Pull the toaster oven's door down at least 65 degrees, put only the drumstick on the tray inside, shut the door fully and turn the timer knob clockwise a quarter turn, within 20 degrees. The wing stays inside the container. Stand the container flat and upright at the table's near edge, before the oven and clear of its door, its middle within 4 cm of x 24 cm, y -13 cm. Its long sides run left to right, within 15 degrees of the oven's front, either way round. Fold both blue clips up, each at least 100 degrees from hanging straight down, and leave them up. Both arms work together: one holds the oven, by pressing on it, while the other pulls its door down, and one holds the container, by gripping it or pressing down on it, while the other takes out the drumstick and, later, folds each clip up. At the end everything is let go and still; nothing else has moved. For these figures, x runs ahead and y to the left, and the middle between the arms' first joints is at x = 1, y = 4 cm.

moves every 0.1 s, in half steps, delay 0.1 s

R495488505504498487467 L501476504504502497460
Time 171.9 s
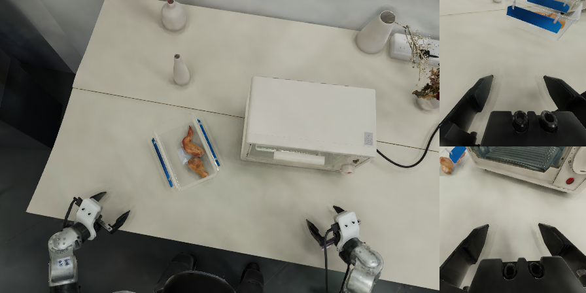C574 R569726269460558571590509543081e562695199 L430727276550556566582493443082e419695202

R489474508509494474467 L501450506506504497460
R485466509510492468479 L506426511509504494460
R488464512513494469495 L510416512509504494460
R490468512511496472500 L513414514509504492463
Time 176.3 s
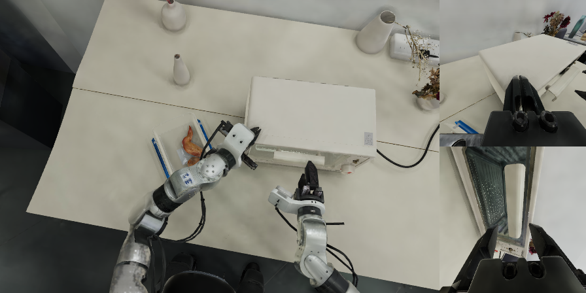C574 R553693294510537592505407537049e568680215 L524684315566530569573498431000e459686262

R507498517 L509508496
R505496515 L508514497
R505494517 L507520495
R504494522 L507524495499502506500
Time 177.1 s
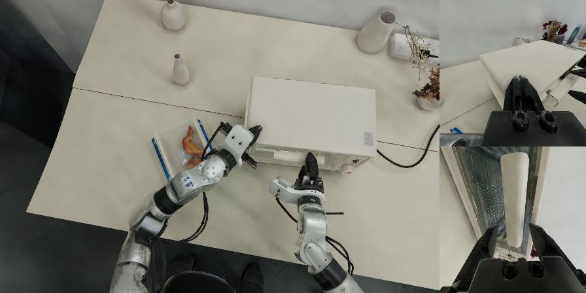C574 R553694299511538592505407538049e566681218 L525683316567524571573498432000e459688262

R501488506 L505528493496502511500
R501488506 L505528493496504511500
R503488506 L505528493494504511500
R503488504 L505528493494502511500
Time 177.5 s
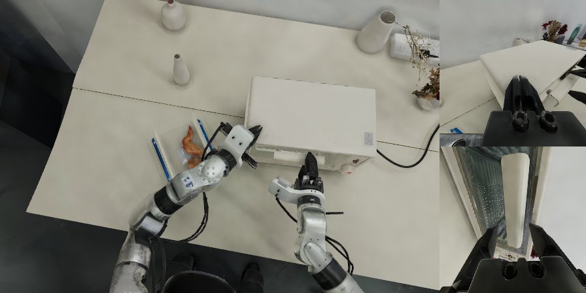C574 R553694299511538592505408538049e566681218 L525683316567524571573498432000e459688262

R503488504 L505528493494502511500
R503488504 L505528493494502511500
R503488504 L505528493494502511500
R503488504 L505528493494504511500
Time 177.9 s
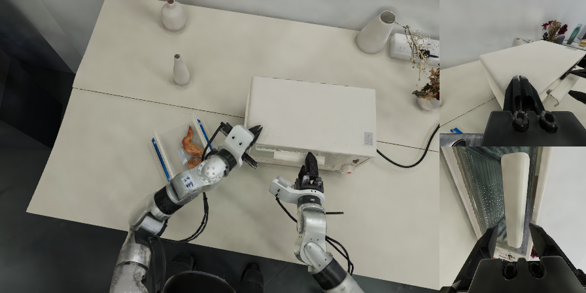C574 R553694299511538592505408538049e566681218 L525683316567523571573498432000e459688262

R503488504 L505528493494504511500
R503488504 L505528493494504511500
R501490504 L505526493494502511500
R501494504 L505528493494502511500
L505528493494502509500
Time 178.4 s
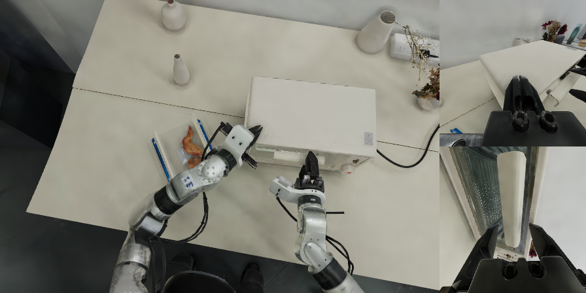C574 R554693299511537592504407536049e566681218 L525683316567524571573498432000e459688262

L505528493494504509500
L505526493494504509500
L505528493494502511500
L505528493494502511500
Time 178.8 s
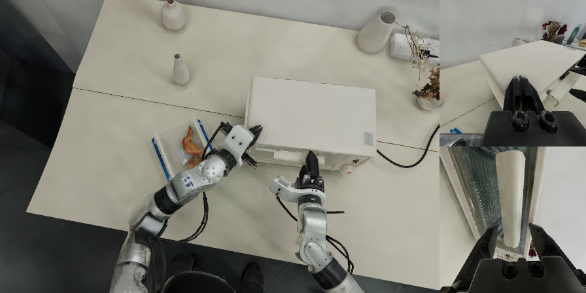C574 R554693299511537592504407536049e566681219 L525683316567524570573498431000e459688262

L505528493494502511500
L505526493494502511500
L504528491494502511500
R500500500500500500460 L504528491494504511500
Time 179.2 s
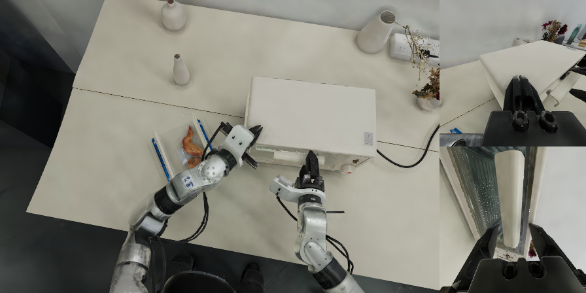C574 R554693299511536592504407536049e566681219 L525683316567524571573498432000e459688262

R500500500500500500460 L505528493494504511500
R500500500500500500465 L503528493494502511500
R500496500504500499472 L503528493494502511500
R500496500504500499471 L505528493494504511500
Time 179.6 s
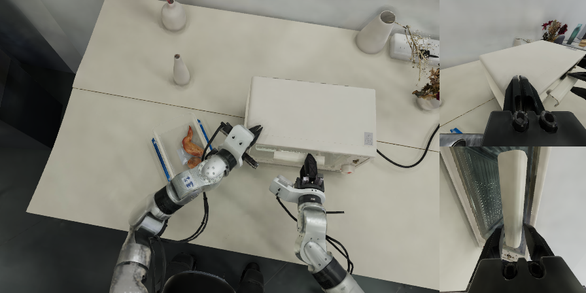C574 R554694299511538592504407537029e566681219 L525683316567524571573498432000e459688262

R500494500504500499471 L503528493494502511500
R500496500 L503528493494502511500
R500496500 L505526493496502511500
R497500482514500498490 L505528493494502511500
R496504464526500497490 L503528493494502511500
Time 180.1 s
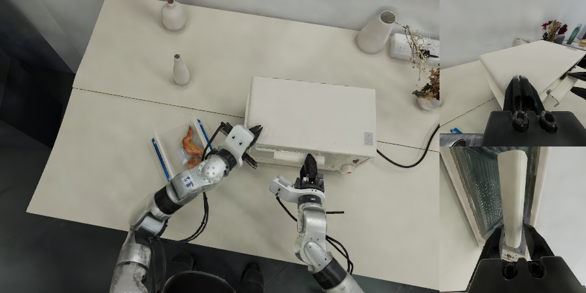C574 R554694299511535593504406535029e566682216 L525683316567524571573498432000e459688262

R493508450536498496490 L505528493494504511500
R492512447538498495490 L505528493494504511500
R492516447538500495490 L503528493494502511500
R493520448538500495490 L503528493494502511500
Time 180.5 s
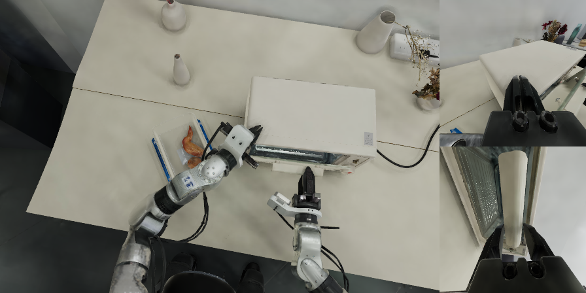C574 R553696290511513599501401513029e566687207 L525683316567524571573498432000e459688262

R493526450538500495490 L505528493494502511500
R492528455538500495490 L503528493494502511500
R494522467526500495490 L503528493494502511500
R495522470522500496490 L505528493494504511500
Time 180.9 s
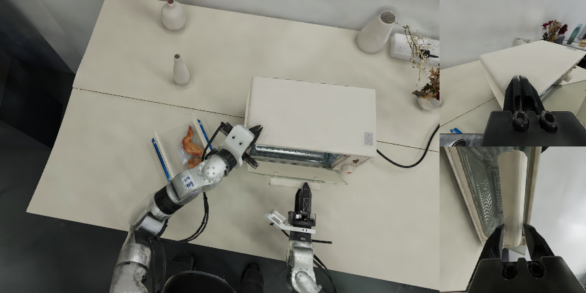C574 R552700284512494599500400494030e563692200 L525683316567524571573498432000e459688262

R495524472520498496490 L503528493494502511500
R495524472520500496490 L503528493494502511500
R494522477516500497490 L505528493494504511500
R494518481510500498490 L503528493494502511500
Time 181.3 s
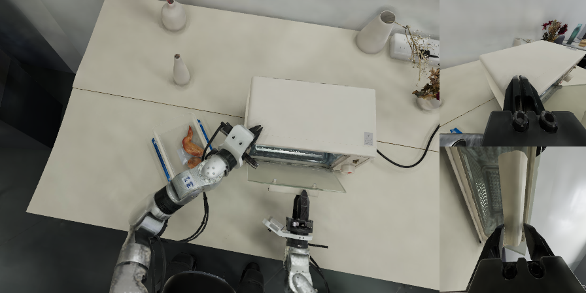C574 R552703281512482598498402482030e561696198 L525683316567524571573498432000e459688262

R494518481508498499490 L503528493494502511500
R496520480508498499490 L504528491494502511500
R496522478510500498490 L503528493494502511500
R496522478510500500490 L504528491494504511500
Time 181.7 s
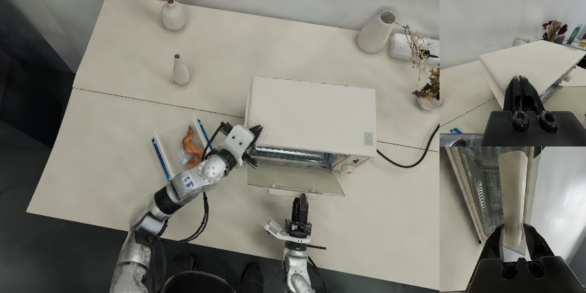C574 R552704279511475596497403475029e559697197 L525683316567524571573498432000e459688262

R495518483 L505528493494504511500
R495514485 L503528493494504511500
R496512487 L503528493494502511500
R496512489 L505528493494502511500
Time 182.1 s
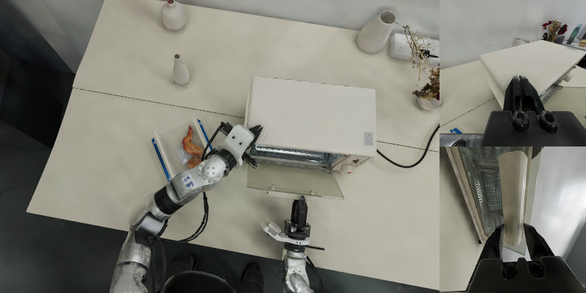C574 R551706278511471595497404471029e558699197 L525683316567524570573498432000e459688262

R496512489 L503528493494502511500
R496512489 L505528493494504511500
R496510489 L505528493494502511500
R496510489 L503528493494502511500
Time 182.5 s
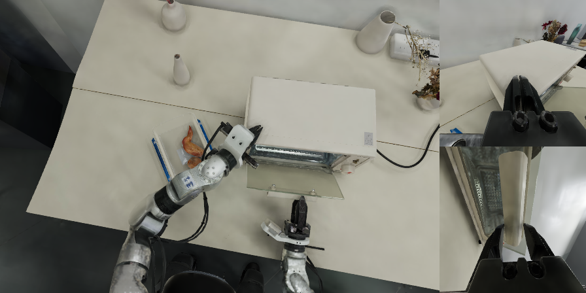C574 R551706278511470595497404471029e558699197 L525683316567524571573498432000e459688262

R496510489 L503528493496502511500
R496512489 L503528493494502511500
R496510489 L503528493494502511500
R496510489 L503528493494502511500
R496510489 L503528493494502511500
R498502498490500502540 L505528493494504511532
R499494508482500503540 L505528493494504511532
R498500511469500506537 L499528496494500511524
R496506509463500509518 L496528501496498511506
R494534491457500510500 L494528501496498511500
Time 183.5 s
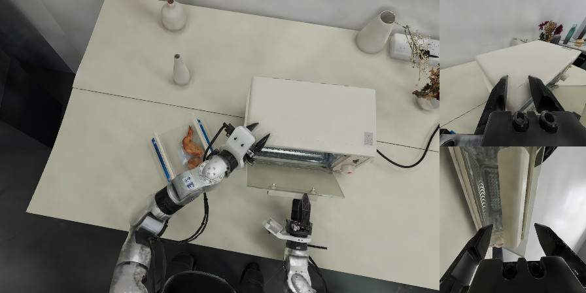C574 R552704280511483598496401483071e560696197 L526683315569523569571498430031e459688262

R492556477455500510500 L496528501496498511500
R493572471453500509500 L496528499494498511500
R493584471447500510500 L494528501494498511500
R493590471447500510500 L494530501494498511500
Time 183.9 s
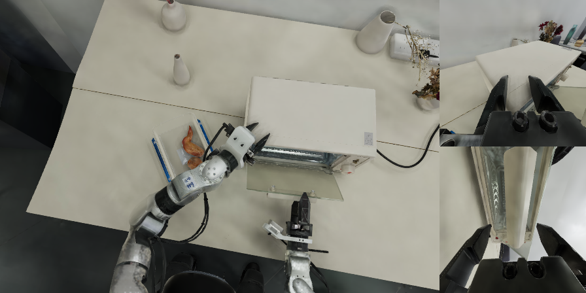C574 R552709279512500599498400500073e562693196 L526683315569523569571497430031e459688262

R491586473451500511500 L494530501494498511500
R486548458473498507500 L482506493494498511500
R485526442485498507500 L471484485494498511500
R483508430493498505500 L445484479494490511500
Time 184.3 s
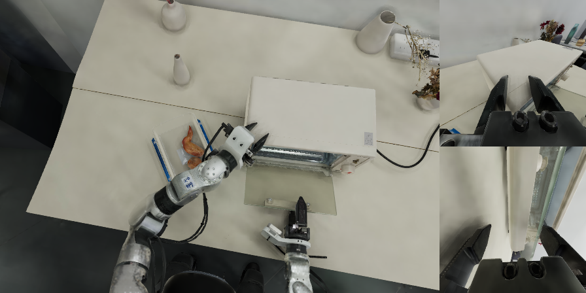C574 R552720274512523597501403523073e563691194 L524683315567526569572498431031e458688262

R484498432497498507500 L433486478497482507500
R484496444 L443482480500484502500
R483476464496492513500 L446494483502480502500
R482460481492488522500 L443512488502476502500
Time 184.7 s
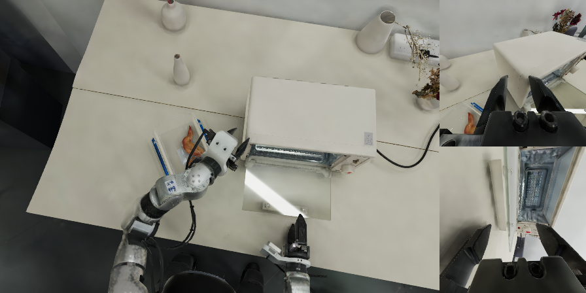C574 R551719264512525596502403525072e564686187 L512685312558533574579499439032e453691260

R481456485489486526500 L441520490502474502500
R480464489491490526500 L440518493502472502500
R482472493492492524500 L440516493504472501500
R487480494491494520500 L442518492502472502500
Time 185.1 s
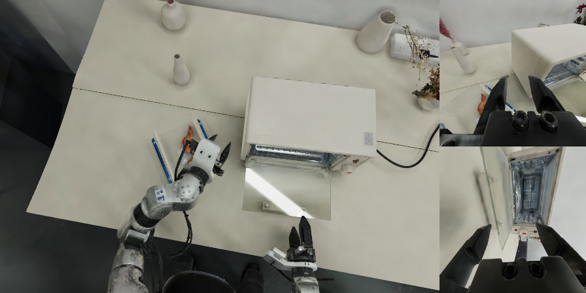C574 R550711263503529596510405528072e566676186 L501691311543536583589499454032e450697255

R489490494493496516500 L442520492502472502500
R491500494494498509500 L440520493502470500500
R492508491493500507500 L448518493502474500500
R492514489493500505500e496506491 L447514489504468499500
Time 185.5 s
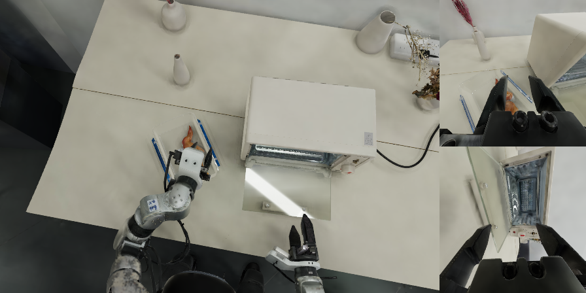C574 R549708263499529596514405529072e567672185 L489699309527539588596500471032e446703249

R492514489493500505500e496506491 L446516483502462500500
R492514489493500505500 L447516477502456500500
R492512489494498503500 L451510474502456500500
R492512489494500503500 L456508471502456500500e542528464
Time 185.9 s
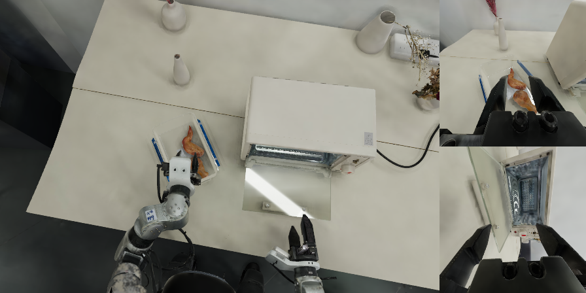C574 R549708263499530595515406530072e566673185 L478704306505541591600500495032e447708242

R494510489494500503500 L464508470500458500500e550526464
R496512489494500503500 L476500480502472500500
R494514489493500505500 L477498486503476504500
R494512491495500505500 L485498484502478502500
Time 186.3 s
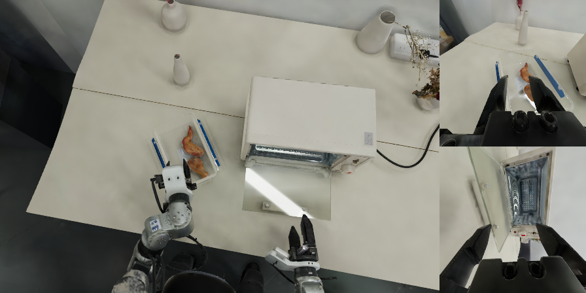C574 R549708263499530595515406530072e566673185 L471707301484543589598499518032e453712236

R496514491494500503500 L489500482502478500500e541508478
R496514491492500503500 L495498485502484500500e537508481
R496514489492500503500 L499494492502492502500
R496514489492500503500e497504492 L502490500e501498504
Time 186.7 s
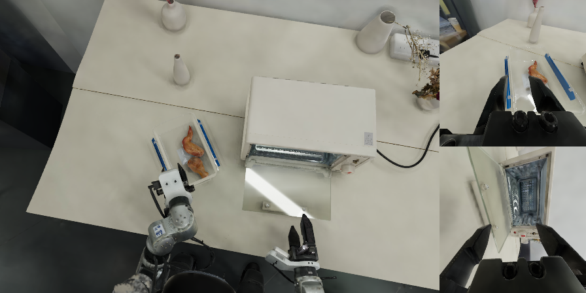C574 R549708263499530596515406530072e566673185 L467709298472544585595499531032e458714233

R494514489493502505500 L507492495502498502500
R494512491495500505500 L507496493502496500500
R494514489494500503500e500500498 L511496494e502500500
R494514489494500503500 L509496494502496500500
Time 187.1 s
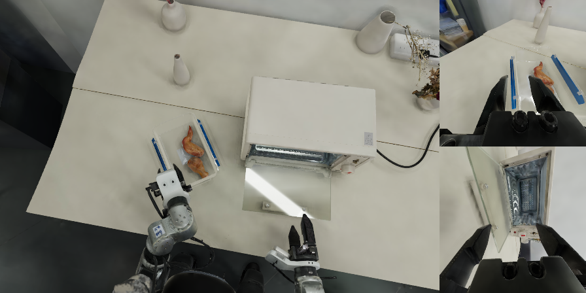C574 R549708263499530596515406529072e566674184 L464709298467544584593500536032e458714232

R496514489492500503500e500498498 L513494496e498498502
R496516489492500503500 L511498494502498500500
R494514489492500503500 L511498494502498498500
R494516489492500503500 L513496496
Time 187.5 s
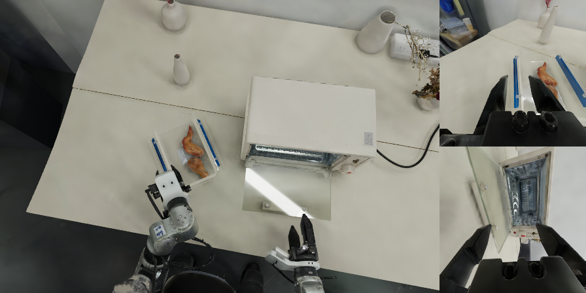C574 R549708263499530596515406529072e566674184 L463709296463544582591501541032e457714232

R496514489492500503500 L514492499
R494514489494500503500 L514492499
R494514489492500503500 L516492501504506501500
R494514489494500503500 L516492501504506501500
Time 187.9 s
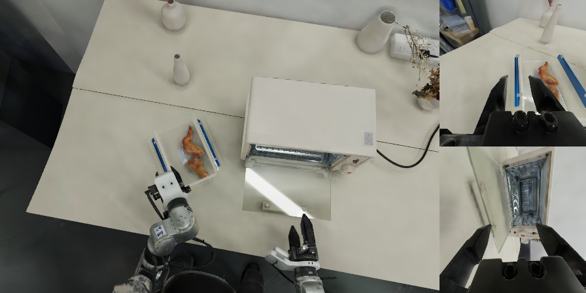C574 R549708263499530595515406530072e566674184 L463710296462545581591500542032e457714232

R496516489492500503500 L516492501504506499500
R494516489493500505500 L516492501
R494516489493500505500 L516492501
R496516489492502503500 L516492501504506499500
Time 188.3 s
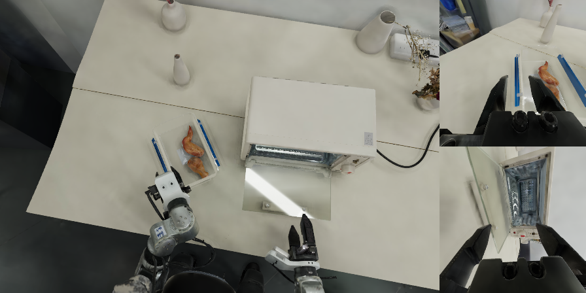C574 R549708263498529596515406529072e566674184 L463710296462545581591500542032e457714232

R496516489492502503500 L518492501504506499500
R496516489492502503500 L516492501
R492514487493500505500 L516490501
R492514487493500505500 L516490501
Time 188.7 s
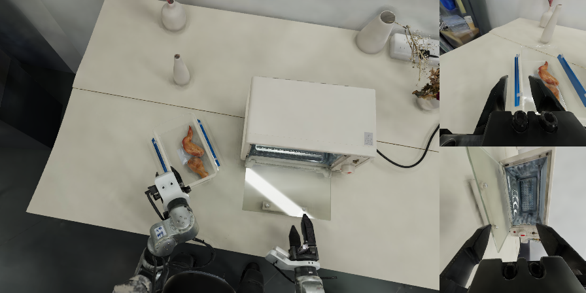C574 R549708263499530595515406529072e566674184 L463710296462545581591500542032e457714231

R492514487493500505500 L515502503
R494514489493500505500 L515512505
R494514489493500505500 L513518506502502500500
R494514489493500505500 L515514505
R494516489493500505500 L515504505
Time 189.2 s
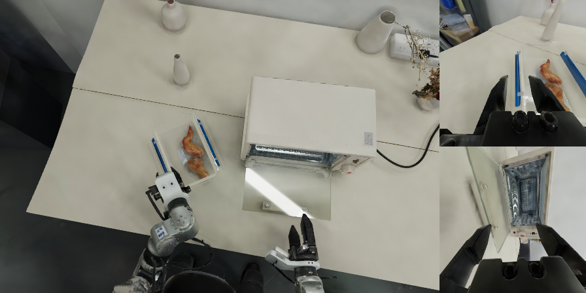C574 R549708263499529596515405529072e566674184 L462713296462545581590500543032e456715230

R494516489493500505500 L517504503504506501500e510502490
R494514491494500503500 L515504503504506501500e508502488
R496514491494500503500 L514508501504504501500
R496512491494502503500 L515506503504504501500
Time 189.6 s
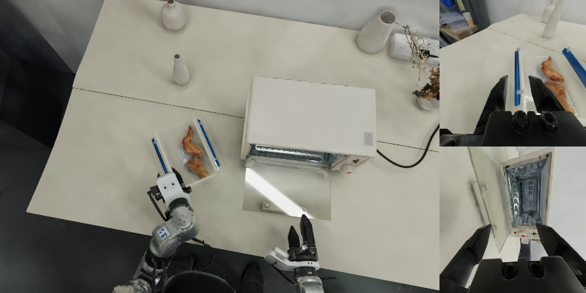C574 R549708263498530595515406530072e566674184 L463716297462545580590500543032e456715228

R499510492 L516502501504504499500
R499510492 L516494501504506499500
R495510493 L516492501504506499500
R495510493 L517490503504506499500
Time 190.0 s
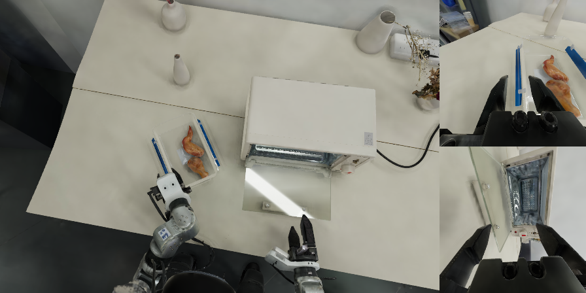C574 R549708263499531595515406530072e566674184 L462718297461545580590500544032e455715227

R495510493 L519490503504506499500
R495510493 L518490501504506499500
R495508493 L518490501504506499500
R497506492 L517490503504506499500
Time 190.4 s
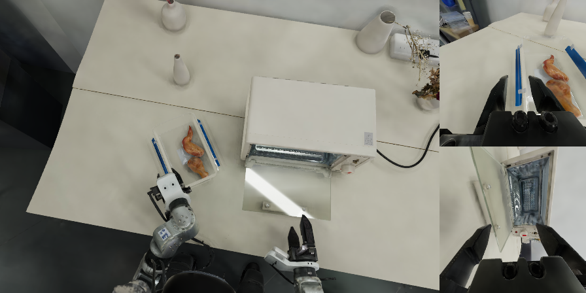C574 R549709263499531595515406531072e566674184 L462718297461545580590501543032e455715227

R497506494 L517490503504506499500
R497504496 L516490501504506499500
R497502496 L518490501504506499500
R497504496 L518490501504506499500
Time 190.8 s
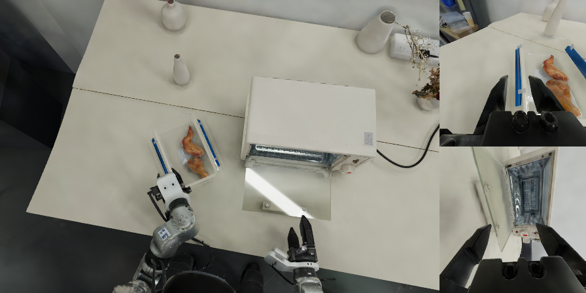C574 R549709262499532595516406531072e566674184 L462718297461545580590500543032e455715227

R497504496 L518490501504504499500
R497504496 L516490501504504499500
R497504496 L517490503504506499500
R497504496 L517490503504506499500
R497504496 L519490503504506499500
R497504496 L518490501504506499500
R497504496 L518490501504506499500
R497504496 L519484503504504499500
R497502496e500498500 L519484503504504499500e507498507
R498502498 L519478503504506499500
L521482502504506499500
L519484503504506499500
L519488503504506499500
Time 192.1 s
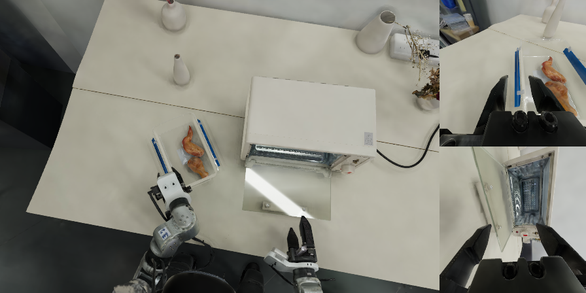C574 R549709262499532595516406532072e566674184 L463716297461544581590501543032e456715228

L519490503504506499500
L519490503504506499500
L519490503504506499500
L519490503504506499500
L518490501504506499500
L514492501
L508492501
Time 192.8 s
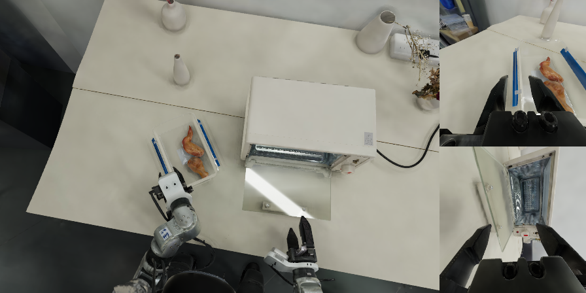C574 R549709262499532595516407532072e566674184 L464716297462544581591501542032e456715228

L506494501
L506494501
L506494501
L504494501
L506494501
L506494501
L506494501
L506496501
L506496501
L504496499
L504496499
L502496500
L502496500
L502496500
hold
L504498501
L504498501
L502504500
L500510498
L500508498
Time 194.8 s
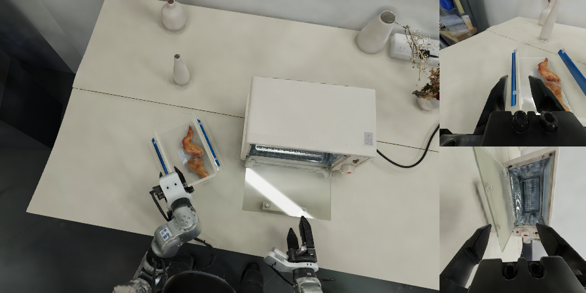C574 R548709262499532595516407532072e566674184 L465715297463543582591500541032e456715229

L500504500
hold
hold
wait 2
R500500500500500500484 L500502500500500500469
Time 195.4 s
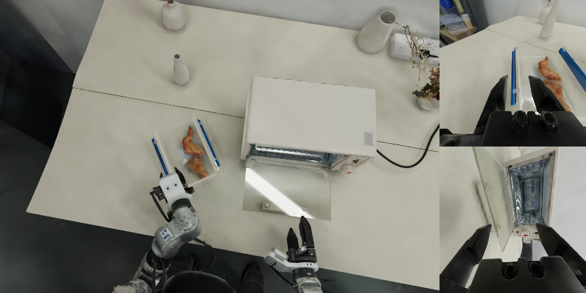C574 R548709262499532595516407532072e566674184 L465716297463543582591500541032e456715228

R500500500500500500484 L500500500500500500469
R500500500500500500490 L500500500500500500481
hold
hold
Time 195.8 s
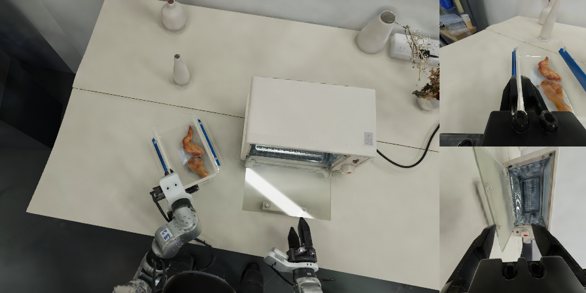C574 R548709262499532595516407532057e566674184 L465716297463543582591499541005e455715228

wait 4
L493502497498514500496
L489502494498526500496
R481498509489494506500 L484500491500540498496
R463494519480488512500 L486500490500544498496
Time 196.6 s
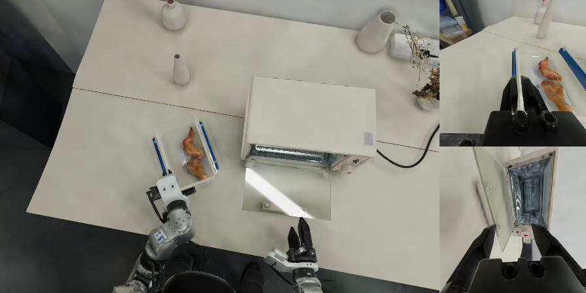C574 R548709262498533594516407533057e566674185 L463716297470543585595500533005e451715226

R448492526471484518500 L488500490497548496496
R445492524467484520500 L490502492497548496496
R443496522463484521500 L491502494497546496497
R443502521461484521500 L493502493497546496497
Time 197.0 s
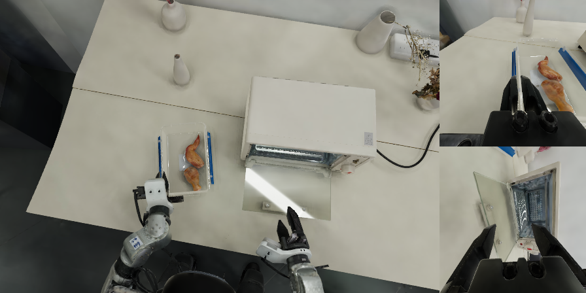C574 R539706268485545588521414547057e568675192 L460716295495543590600500505005e437712222

R444508516459484520500 L489502496497546496497
R446512514457484520500 L489502496497546496497
R446514514455484520500 L489504498498544498497
R446514514457486520500 L488504500498542498497
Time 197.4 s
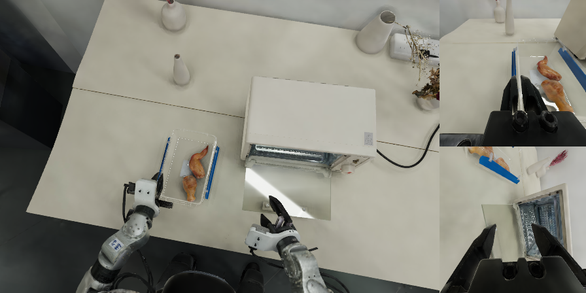C574 R526704273466560573523430568057e569678207 L460716294526543586596498472004e425704219

R445516510457486518500 L486504501498542500497
R443514510458486518500 L484504501498542500497
R441512511458486518500 L484504501498542502497
R439510509461486519500 L486504502498540502497
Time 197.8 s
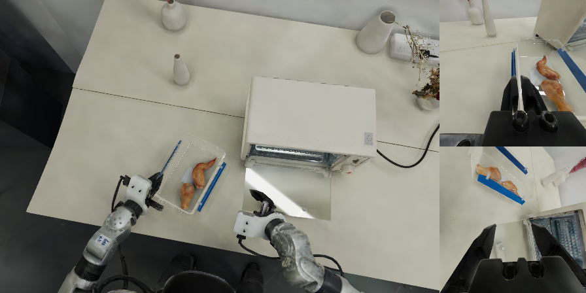C574 R516705275453568556522448582057e566681220 L461716294547543577586496449004e419699219

R436510506463486519500 L488504502498540502498
R434508506463484519500 L490506502498540502498
R432508504464484517500 L494506501498542502498
R427506503465484519500 L494506501499542504498
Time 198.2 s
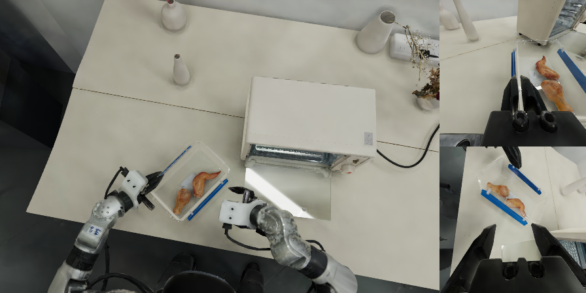C574 R502707275438572531516472595057e558683232 L462716294569542559567496425003e417695224

R425506501465484519500 L496506501499542504498
R427504503467484518500 L498506498498542502498
R425502503467484520500 L502506498498542502498
R432498504471486519500 L499506496496538503498
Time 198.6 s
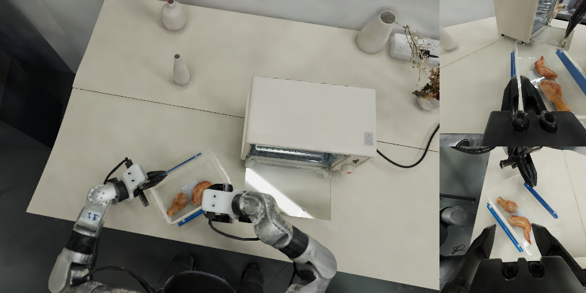C574 R490709275430570512509492599057e550685239 L465716293582541541546497411003e417693230

R450496505480490514500 L495506497497526505498
R461494507484492511500 L495506497498520502498
R460492505486490511500 L495506497498518502498
R460490505488490510500 L498506498498516502498
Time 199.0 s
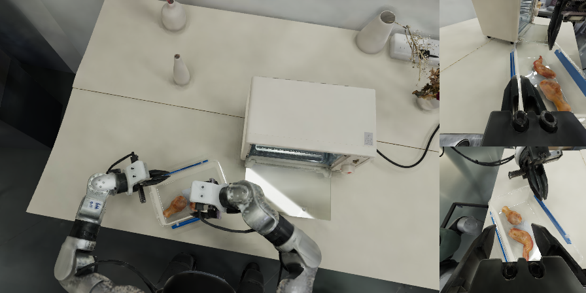C574 R481710275424565498503507600057e543686244 L467716293588541524528497404003e420693236

R468490504490492510500 L496506499496512503498
R472490505491494508500 L496506499496510503500
R480488504497496507500 L492506499496506503500
R481488506497496507500 L494506499496506501500
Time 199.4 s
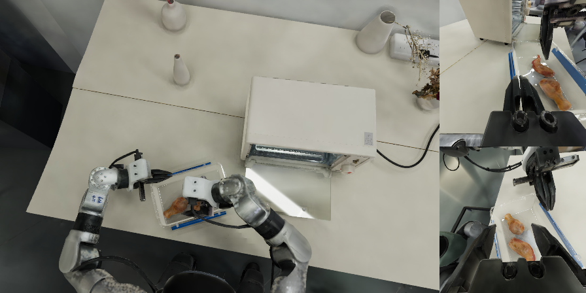C574 R476711275422562490499514599057e539686246 L468715292590542516519498402000e422693240

R480486504497496507500 L495506497496508501500
R478488504495494507500 L497506496496510501500
R478486502495494507500 L497506496498512502500
R482488503497496505500 L496506499498508502500
